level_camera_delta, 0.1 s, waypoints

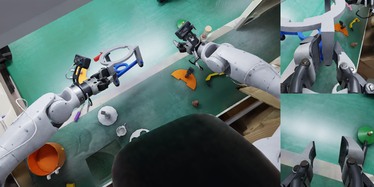R 171 922 439, -59 55 59, 69 -4 72, 41. L -110 816 236, 70 41 59, 69 -59 -41, 17. Camera 1037, 0 98 19, 100 0 0

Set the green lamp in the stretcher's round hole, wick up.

R537515506491516494500 L497523499517504507486
